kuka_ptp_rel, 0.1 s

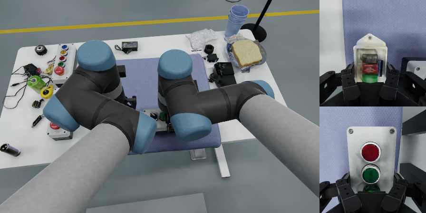R joints -173 -87 120 -123 -90 99, 433 -62 132, 0 0 -100, -100 3 0, 68. L joints -213 -86 117 -121 -90 -32, 465 105 147, 1 -1 -100, -2 -100 1, 52. Camera 147 13 769, 47 -7 -88, -12 -99 1

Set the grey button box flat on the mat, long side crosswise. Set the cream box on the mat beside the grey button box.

R: GRIP(46.6)
L: PTP_REL {A1 -0.01, A2 0.11, A3 0.12, A4 -0.24, A5 0.00, A6 0.00}
L: GRIP(33.5)
